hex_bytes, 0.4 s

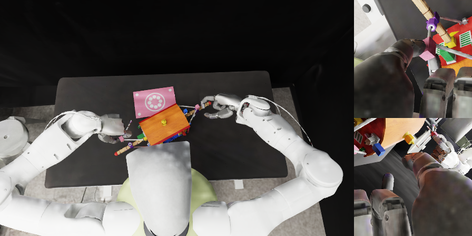R 134 985 382, -75 62 -22, 25 -4 -97, 25, tips -41 -75 199, -37 -106 197, -20 -74 103, 1 -77 96, 20 -84 87. L -226 1007 261, 4 100 -9, 83 2 56, 13, tips -41 82 195, -40 104 196, -20 74 102, 0 76 96, 18 82 86. Camera 1217, 1 94 33, 100 -1 0

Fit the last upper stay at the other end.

7C886C8007FF6EA8BFB5280080080080080080080080080080080080080080080075684E8667AD807881FFF800800800800800800800800800800800800800800800
